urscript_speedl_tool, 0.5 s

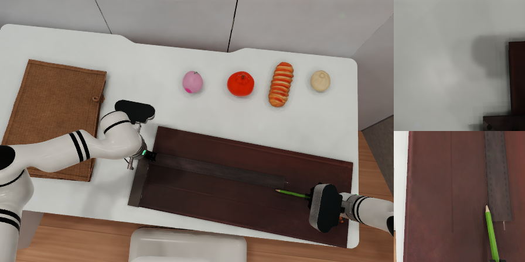R 308 899 38, -19 97 17, 21 -13 97, 7. L -158 949 157, -1 100 0, 98 1 -19, 32. Camera 971, 0 97 24, 100 0 0

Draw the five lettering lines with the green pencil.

speedl(in_tool([0.011, 0.065, -0.007, -0.01, -0.01, 0.03]), a=5) # right
rq_move(255) # right
speedl(in_tool([0.033, -0.003, -0.010, -0.01, 0.00, 0.00]), a=5) # left
rq_move(255) # left
